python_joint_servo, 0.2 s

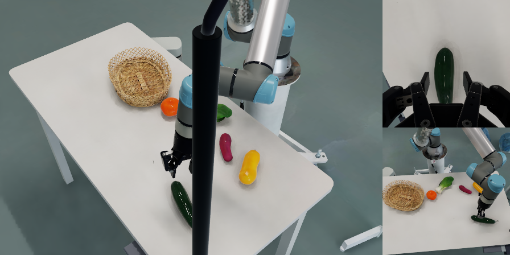R joints 152 -122 -80 -63 83 140, 475 555 106, 14 2 -99, -97 -20 -14, 54. Camera 572 1229 1012, -13 -67 -73, -98 18 0
arm.servo_j([2.660, -2.137, -1.398, -1.099, 1.445, 2.449])
arm.gripper.move(0.054)

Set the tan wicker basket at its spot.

arm.servo_j([2.628, -2.103, -1.441, -1.083, 1.448, 2.418])
